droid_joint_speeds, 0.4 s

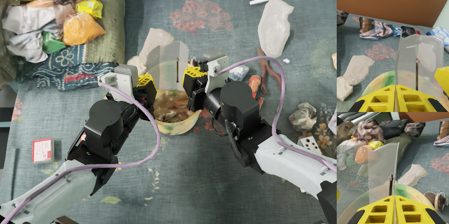R joints 35 91 40 39 -1 17, 376 4 189, 79 58 -21, 51 -81 -29, 0. L joints -26 74 26 38 -2 -19, 355 97 195, 90 -39 -19, -32 -89 31, 0. Camera 1 7 875, 37 6 -93, 3 -100 -5

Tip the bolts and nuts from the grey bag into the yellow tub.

[0.00, 0.00, 0.00, 0.00, 0.00, 0.00, 1.00, 0.00, 0.00, 0.00, -0.01, 0.00, 0.00, 1.00]
